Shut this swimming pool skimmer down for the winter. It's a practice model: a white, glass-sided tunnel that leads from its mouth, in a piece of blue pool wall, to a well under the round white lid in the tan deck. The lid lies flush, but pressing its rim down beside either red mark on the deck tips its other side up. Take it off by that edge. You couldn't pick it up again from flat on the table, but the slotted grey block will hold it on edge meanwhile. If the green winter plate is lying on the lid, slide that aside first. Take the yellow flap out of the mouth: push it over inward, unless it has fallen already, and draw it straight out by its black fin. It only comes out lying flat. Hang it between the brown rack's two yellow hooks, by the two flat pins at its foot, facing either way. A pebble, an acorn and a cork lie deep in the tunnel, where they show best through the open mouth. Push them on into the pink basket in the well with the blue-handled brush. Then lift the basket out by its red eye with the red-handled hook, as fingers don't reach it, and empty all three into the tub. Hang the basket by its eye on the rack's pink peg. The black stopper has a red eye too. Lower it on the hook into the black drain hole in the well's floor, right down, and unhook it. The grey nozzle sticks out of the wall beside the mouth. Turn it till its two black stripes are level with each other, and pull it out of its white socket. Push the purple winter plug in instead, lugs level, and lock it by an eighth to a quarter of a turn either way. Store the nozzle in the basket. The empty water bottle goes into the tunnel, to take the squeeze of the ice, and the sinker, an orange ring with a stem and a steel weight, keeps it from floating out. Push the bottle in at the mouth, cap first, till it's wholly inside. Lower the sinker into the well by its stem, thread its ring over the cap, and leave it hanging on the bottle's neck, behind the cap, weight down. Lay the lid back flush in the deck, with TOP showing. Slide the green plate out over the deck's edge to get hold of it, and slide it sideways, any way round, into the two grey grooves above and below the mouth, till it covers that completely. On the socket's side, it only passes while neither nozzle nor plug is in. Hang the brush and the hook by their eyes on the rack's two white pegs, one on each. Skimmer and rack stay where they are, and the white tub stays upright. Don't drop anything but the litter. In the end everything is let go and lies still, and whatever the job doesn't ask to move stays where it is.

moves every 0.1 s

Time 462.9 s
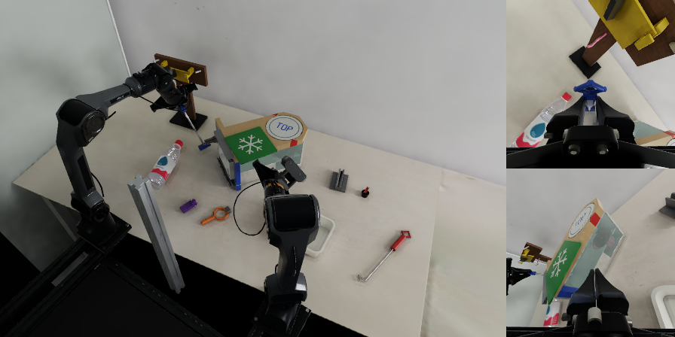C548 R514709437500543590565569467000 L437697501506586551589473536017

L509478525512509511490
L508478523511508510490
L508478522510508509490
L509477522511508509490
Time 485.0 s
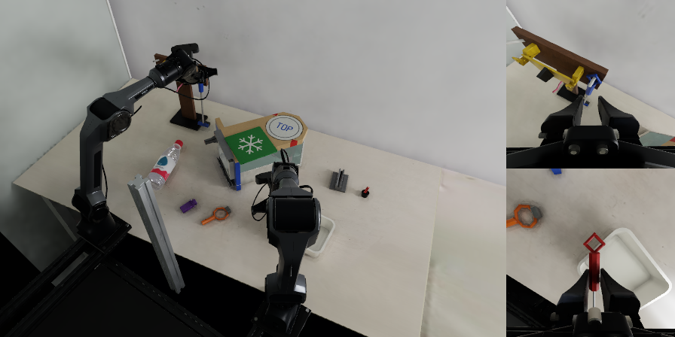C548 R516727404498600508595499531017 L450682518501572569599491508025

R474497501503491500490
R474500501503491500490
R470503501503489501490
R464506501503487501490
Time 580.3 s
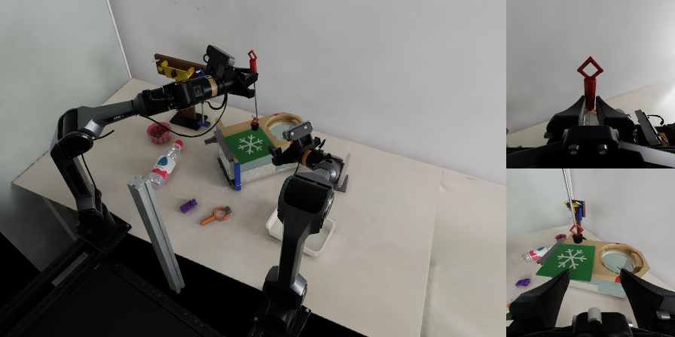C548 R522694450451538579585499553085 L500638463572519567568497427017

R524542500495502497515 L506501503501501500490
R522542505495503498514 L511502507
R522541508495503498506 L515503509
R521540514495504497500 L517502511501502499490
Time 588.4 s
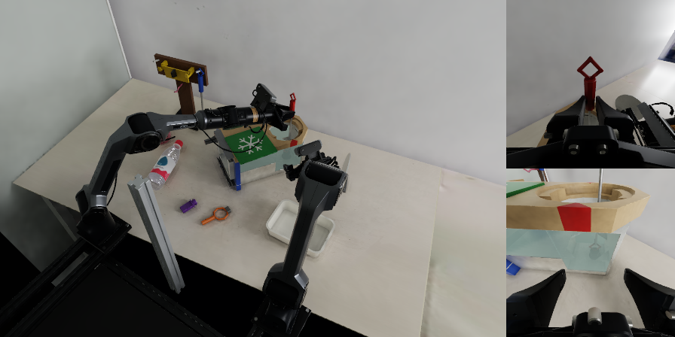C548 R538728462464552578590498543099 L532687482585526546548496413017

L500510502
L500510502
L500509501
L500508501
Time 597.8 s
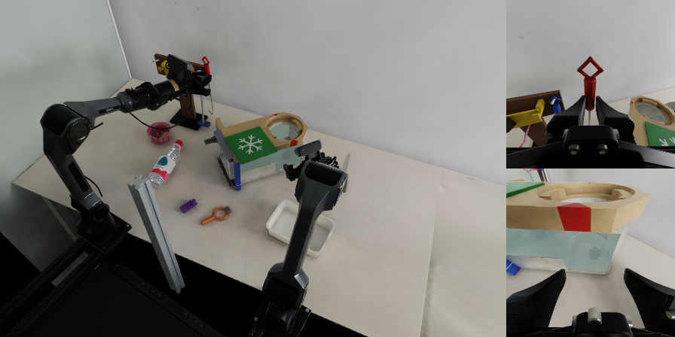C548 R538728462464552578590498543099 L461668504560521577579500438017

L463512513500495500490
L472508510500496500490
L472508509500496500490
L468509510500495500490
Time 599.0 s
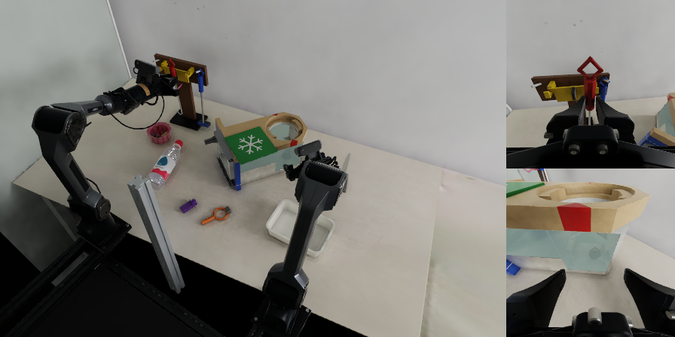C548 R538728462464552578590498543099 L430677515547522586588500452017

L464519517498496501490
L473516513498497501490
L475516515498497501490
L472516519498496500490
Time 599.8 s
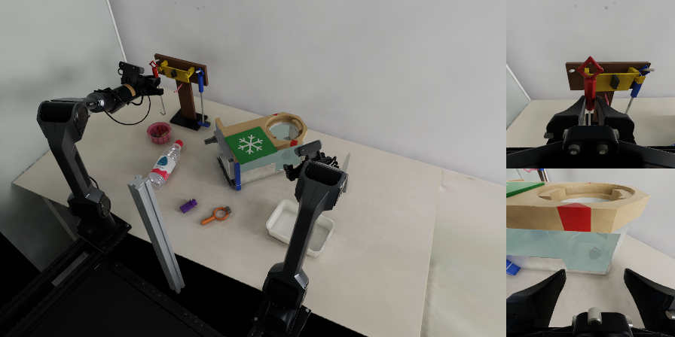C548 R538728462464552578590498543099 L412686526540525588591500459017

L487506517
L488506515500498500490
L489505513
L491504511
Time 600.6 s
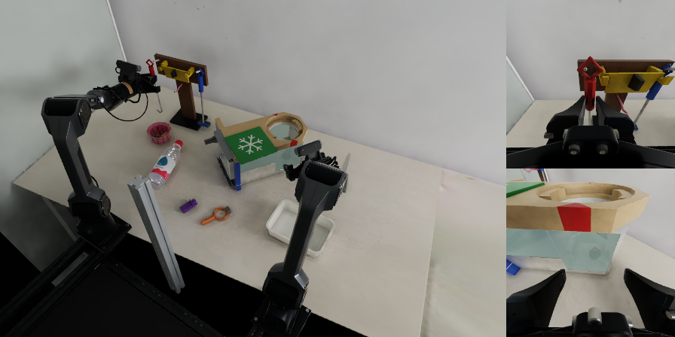C548 R538728462464552578590498543099 L407689533538525589592500461017

L494502506
L495502504
L497502503
L497502502
L497502502
L497501502
L497501502
L497501502
L497501502
L497502502
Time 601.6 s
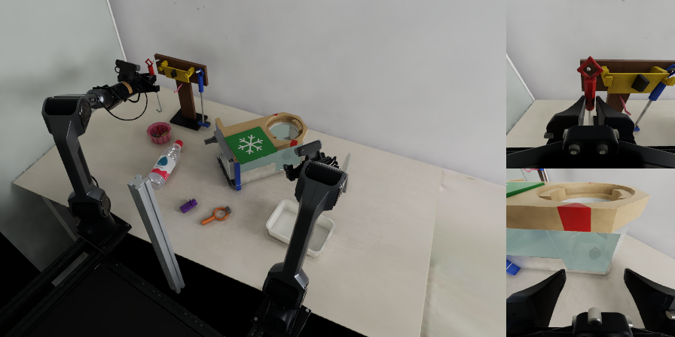C548 R538728462464552578590498543099 L406689534538525589592500461017

L498501502
hold
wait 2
L504504509499500501490
L508506515497500502490
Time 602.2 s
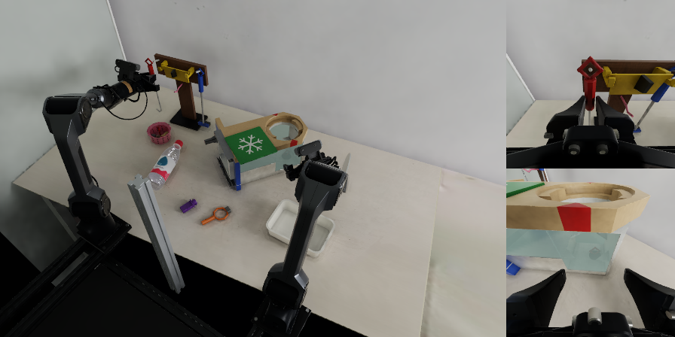C548 R538728462464552578590498543099 L406689536538525589592500461017

L506507513497499502490
L507509512497499502490
L507509512
L505507510
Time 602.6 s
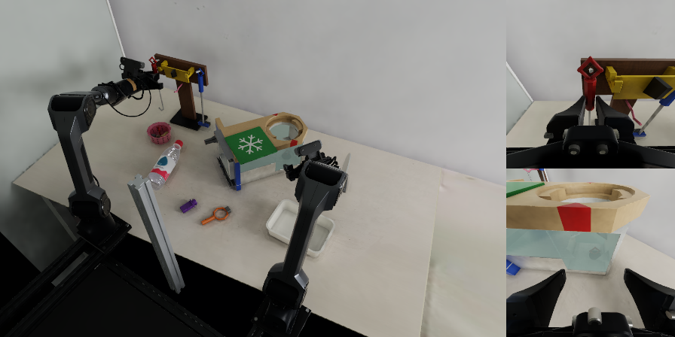C548 R538728462464552578590498543099 L408691540537528589592500461017

L504506509
L504505508
L504505508
L505505507
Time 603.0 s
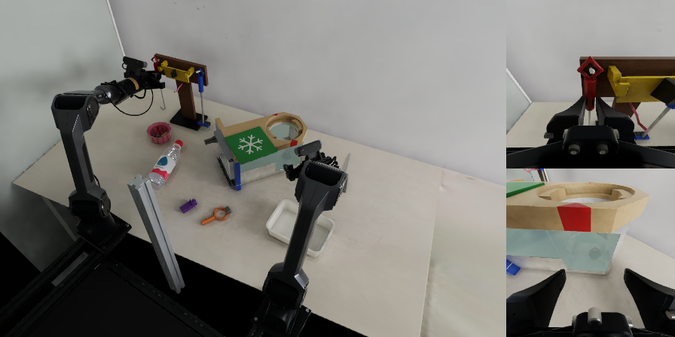C548 R538728462464552578590498543099 L409692543537528589592501461017

L504507505
L503508504
L502507503
L501504502
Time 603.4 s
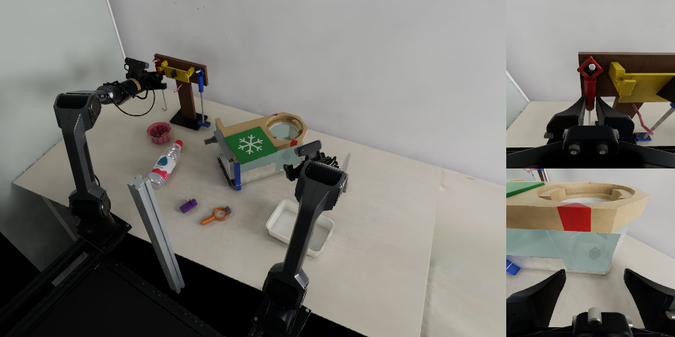C548 R538728462464552578590498543099 L410695544537528588592500461017

L501502501500500500514
L501501500500500500509
L501501500500500500505
hold
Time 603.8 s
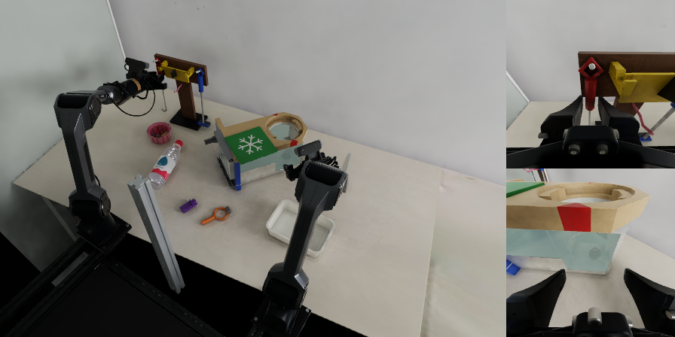C548 R538728462464552578590498543099 L410695544537528588592500461025

hold
hold
hold
hold
hold
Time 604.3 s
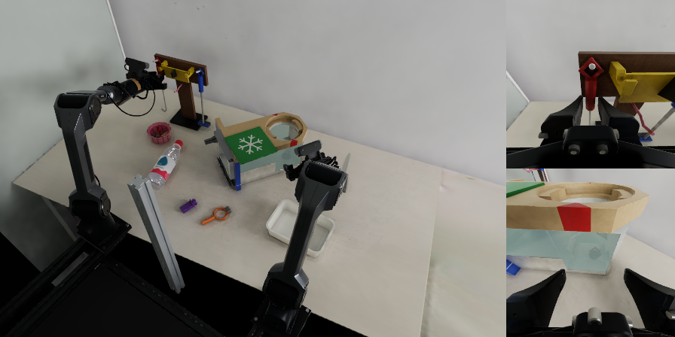C548 R538728462464552578590498543099 L410695544537528589592501461025

hold
L494497487
L488493475
L483492465500500500505
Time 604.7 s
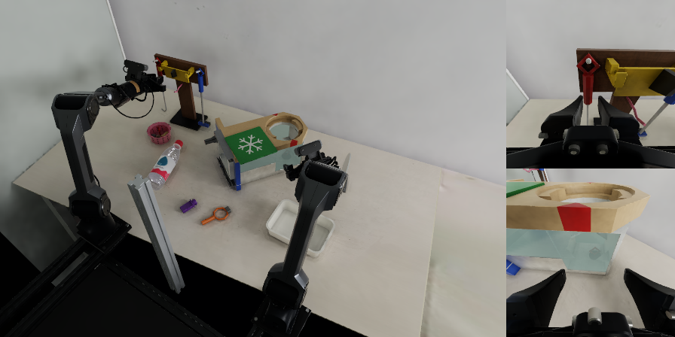C548 R538728462464552578590498543099 L409695539537529588592499461026

L480490461501500500505
L481503463500505502529
L484517466500510503527
L486526468499513504513
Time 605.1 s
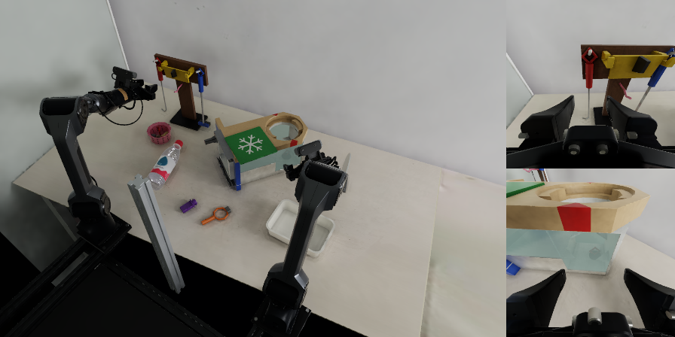C548 R538728462464552578590498543099 L403696528542529586590500456055

L489532470499515503523
L490536474498516503523
L491539476498517503511
L492541476497517503521
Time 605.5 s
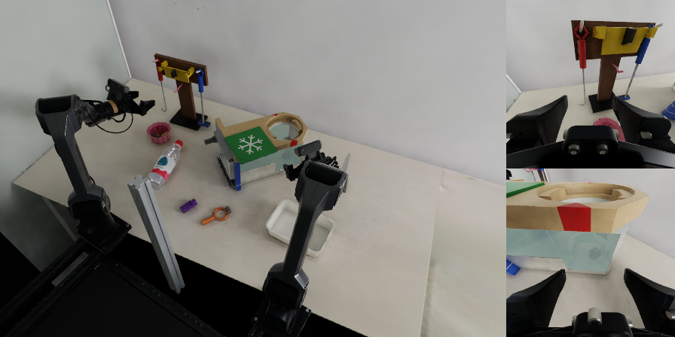C548 R538728462464552578590498543099 L400706521556530577581501441082

L492542476498517502520
L492540477498516502510
L492540477498516502500
L492539477498517502500
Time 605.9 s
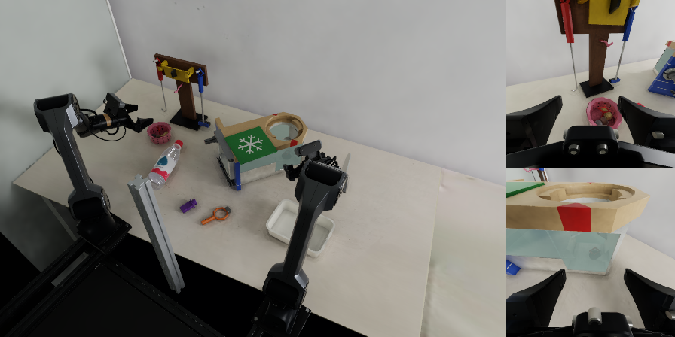C548 R538728462464552578590498543099 L397719514568532566569500428097

L492535479499516502500
L494524484499512502500
L495520486500510501500
L495518487500508501500
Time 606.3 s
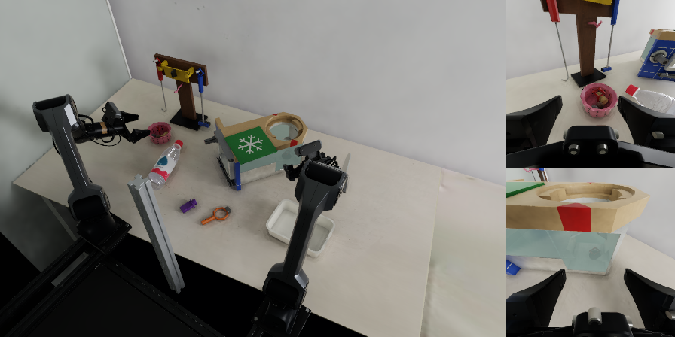C548 R538728462464552578590498543099 L395727509576533556559500419097

L496519487500508501500
L495517488499507501500
L496514490499506501500
L496511491499505500500
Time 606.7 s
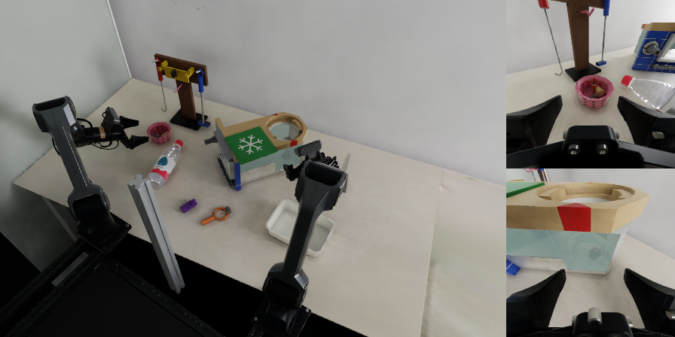C548 R538728462464552578590498543099 L395732506580534550554500416097

L497510492499504500500
L497509493500504500500
L497509493500504501500
L497509493499504501500
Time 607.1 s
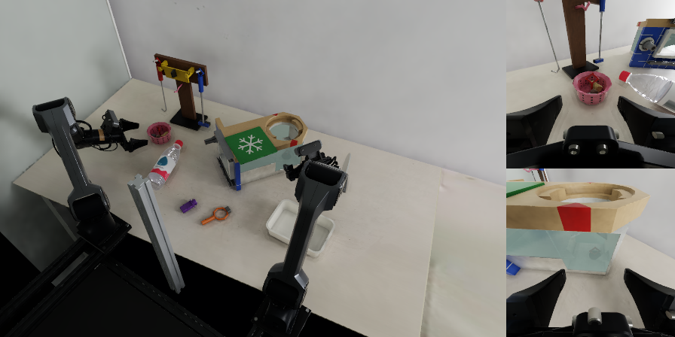C548 R538728462464552578590498543099 L394735505581533548550500414097

L497507494499503501500
L498504495
L498503496
L498502496
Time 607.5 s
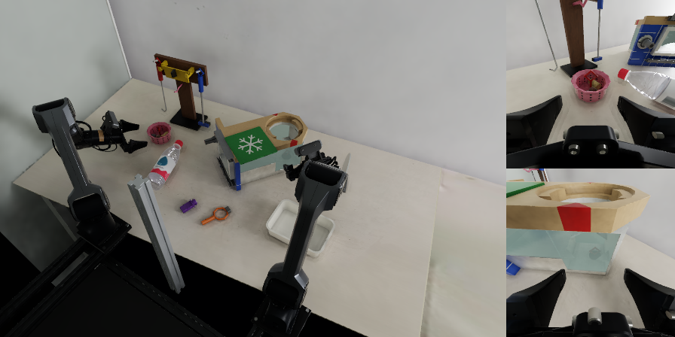C548 R538728462464552578590498543099 L394736504582534546549500413097

L498502496
L499502496
L499502497
L499502497
L499502496
L499502497
L499502497
L499502497
L499502496
L509506503
L519510509499502500500
L522511511
L521511512
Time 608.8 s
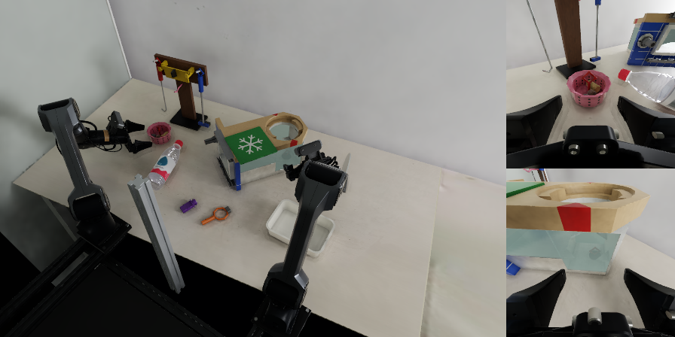C548 R538728462464552578590498543099 L399738506583533544547500411097

L516510511
L514509511
L513508510
L512507508
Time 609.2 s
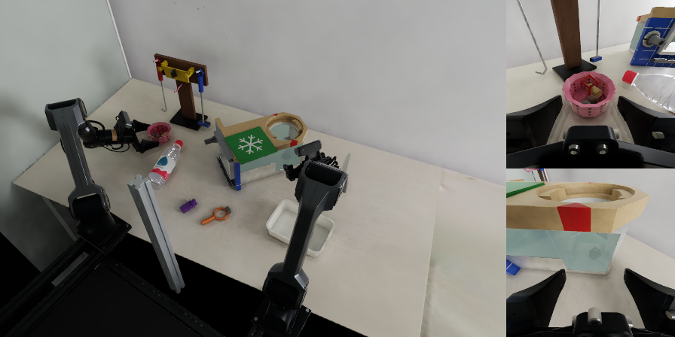C548 R538728462464552578590498543099 L404740509583534544547499411097

L510507507
L505506505
L504505505
L505505505
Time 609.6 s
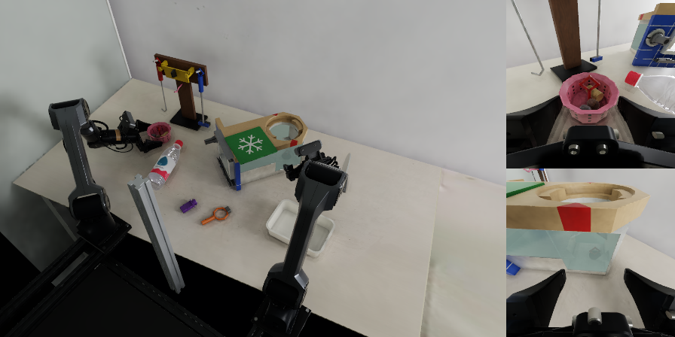C548 R538728462464552578590498543099 L407741510583534544547499412097

L506506505
L507506505
L505505505
L502504504
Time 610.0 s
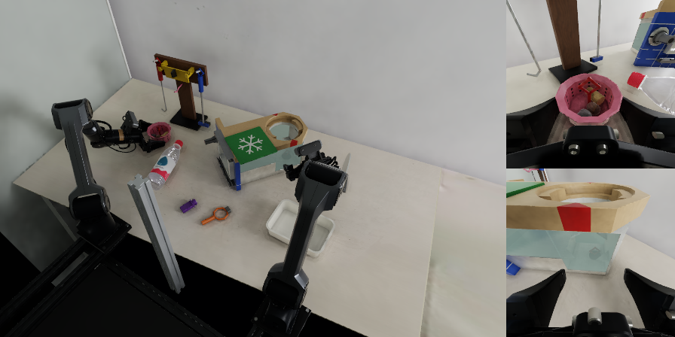C548 R538728462464552578590498543099 L409742511583534544547500412097

L500503502
L499503501500499501460
L499503501500499501460
L499503501500499501460
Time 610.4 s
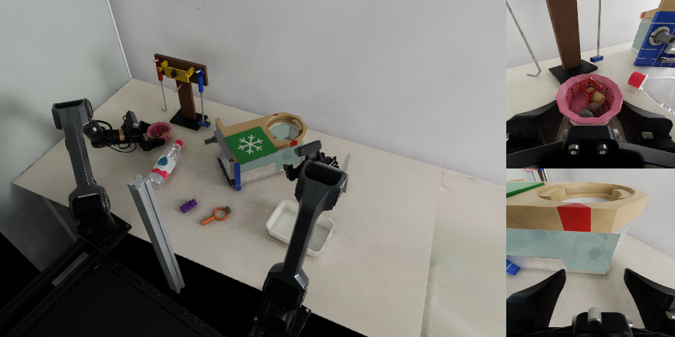C548 R538728462464552578590498543099 L409742511583534544547500412079

L499503501499499501460
L499503501499499501460
L499503501499499501460
L499503501
L499503501
L499503501
L499502501
L500502501
L499502501
L499502501
L500502501
L500502501
L499502501
L499502501
L499502501
L499502501
R510485488501507500500 L501487500
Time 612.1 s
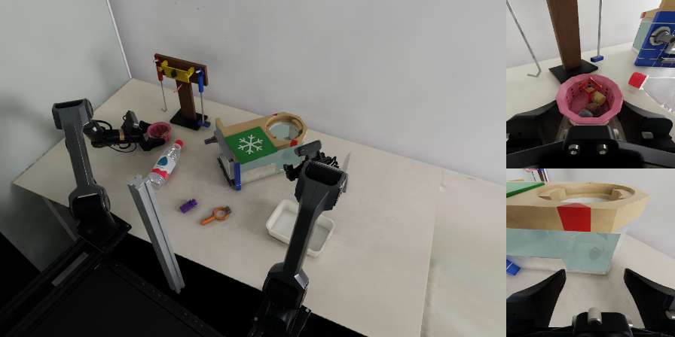C548 R538727462465552578590498542099 L409742512583534544547500412079

R521470476502515500500 L502472498
R529461467504520500500 L513458494502500502490
R537459464505523500500 L525448488505502502490
R537466467505521500500 L534452484506504502490
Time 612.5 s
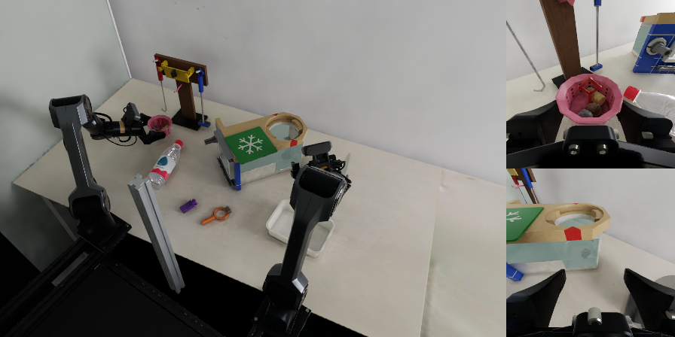C548 R545716453481549585597497523099 L413731511581537545547505412079

R536473469504519500500 L535458483507503501490
R530480474503516500500 L529466486506502501490
R530482474503516500500 L529469485506501501490
R531482474504516500500 L530469485507501502490
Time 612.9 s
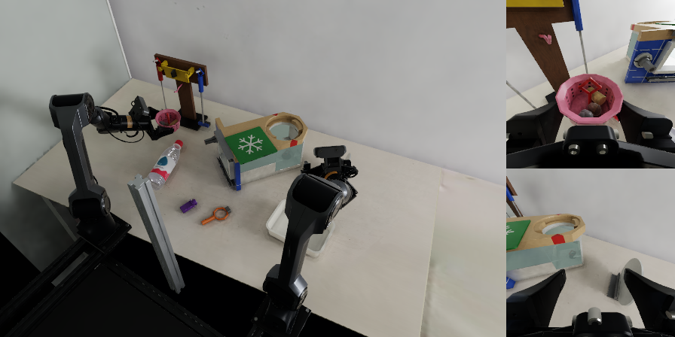C548 R555709445497545589600497505099 L423721507581537546545511411079

R530484475504515500500 L529471485507502502490
R530484474504515500500 L530471484508502502490
R531484473503516500500 L532471482508502502490
R529486475503515500500 L530473483507502501490
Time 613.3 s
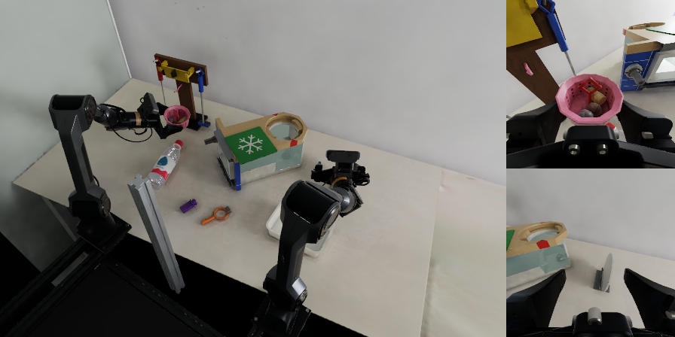C548 R565703437512541590599497488099 L433714502580538547543520412079

R529486474503516500500 L531473482508502501490
R530486472504516500500 L531473481508502501490
R528487473504515500500 L529475481508502502490
R529487473504515500500 L530475480508502502490
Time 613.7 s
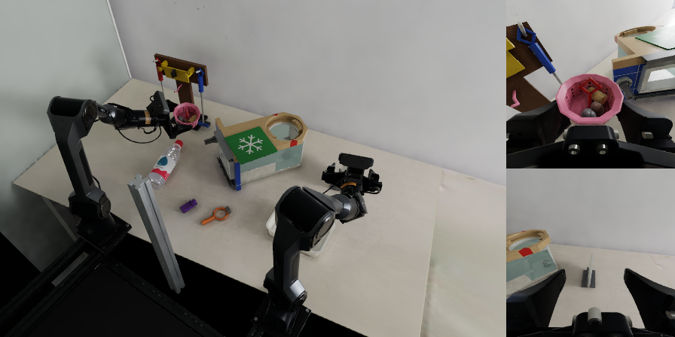C548 R574699430527537589596498471099 L443707497579537548540529413079

R529486471504516500500 L531475479508502502490
R527487473503515500500 L529477480508502501490
R518492481502510500500 L529477479508502501490
R509496489501505500500 L530477477508502501490
